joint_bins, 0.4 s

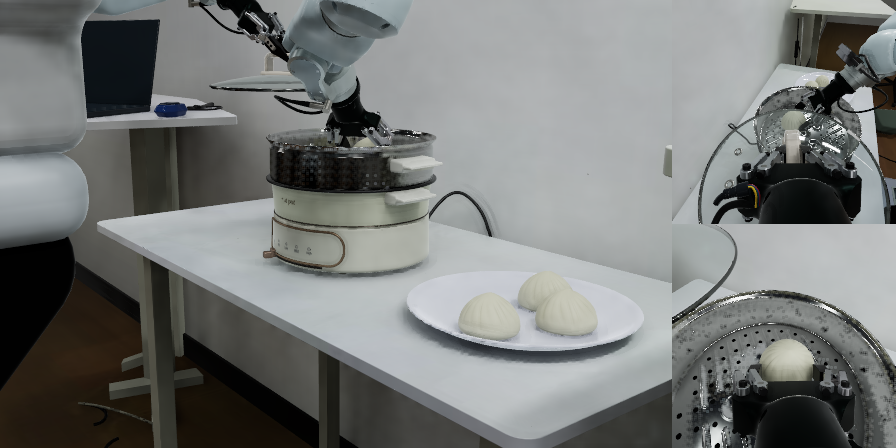R joints 4 55 -57 96 95 -27 40, 600 2 174, 63 33 -71, 46 -89 -1, 70. L joints 7 -36 9 -84 -23 35 76, 560 193 348, 23 -71 -66, -95 -31 0, 20. Camera -270 -1052 370, 59 78 -22, 80 -60 0

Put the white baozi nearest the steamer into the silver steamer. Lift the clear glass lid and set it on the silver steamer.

132 128 118 126 128 135 124 255 128 128 128 128 128 128 128 0
